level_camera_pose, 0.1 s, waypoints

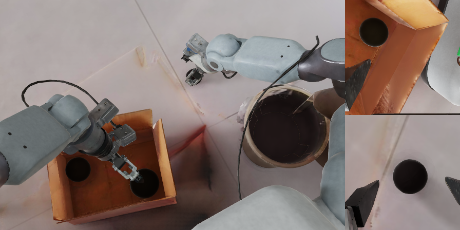R 76 1372 508, -21 97 16, 60 0 80, 85. L -107 1124 143, 39 88 -26, 64 -46 -61, 101. Camera 1446, 0 97 25, 100 0 0
R519843377479597516560500580085 L473781286539588474564454439101

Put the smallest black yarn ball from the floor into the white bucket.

R519852377479596516560499580084 L473786286539589474564454438101
